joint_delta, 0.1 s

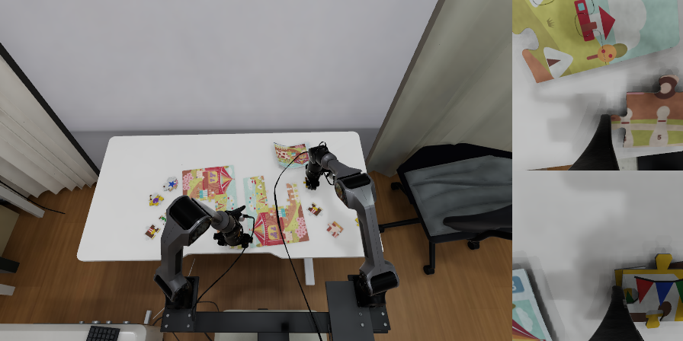R joints 16 141 -102 0 52 109, 446 -182 16, 0 0 -100, -100 6 0, 51. L joints -43 113 -35 12 15 -48, 178 140 15, 0 0 -100, -12 -99 0, 62. Camera -142 33 1144, 50 2 -87, -1 -100 -2

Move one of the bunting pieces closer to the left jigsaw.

R526457544502499500498 L538450508470538631498
